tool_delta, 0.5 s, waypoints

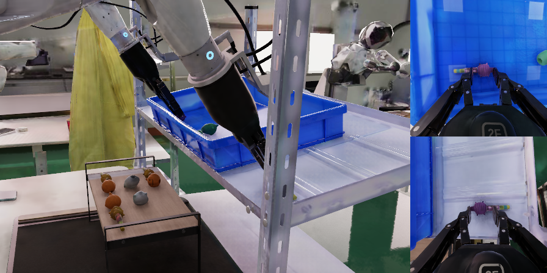R 125 276 735, 49 81 32, 37 14 -92, 41. L -81 280 1242, 57 82 7, 32 -14 -94, 40. Camera 620, 0 27 96, 100 0 0

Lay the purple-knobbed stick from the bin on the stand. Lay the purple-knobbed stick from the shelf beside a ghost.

R500498506501501501459 L500502506500500499460
